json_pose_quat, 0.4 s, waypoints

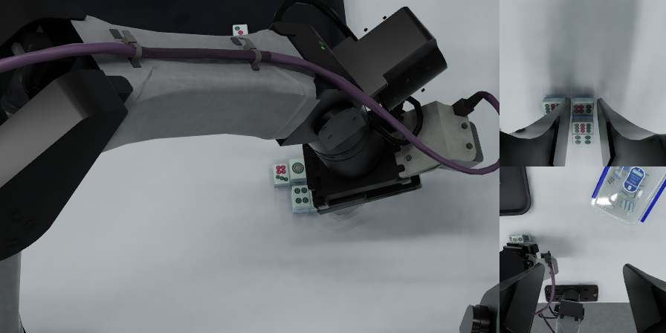R 271 -275 314, 49 0 -87, -1 -100 0, 87. L 189 -108 23, 3 -40 -92, -100 -8 0, 28. Camera -114 -1 717, 43 -1 -90, 0 -100 1
{"right": {"position": [0.271, -0.275, 0.314], "rotation": [0.000, 0.968, -0.005, 0.251], "gripper": 0.087}, "left": {"position": [0.189, -0.108, 0.023], "rotation": [0.139, 0.721, -0.662, 0.152], "gripper": 0.028}}

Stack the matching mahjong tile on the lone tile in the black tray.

{"left": {"position": [0.189, -0.109, 0.025], "rotation": [0.139, 0.721, -0.662, 0.151], "gripper": 0.013}}
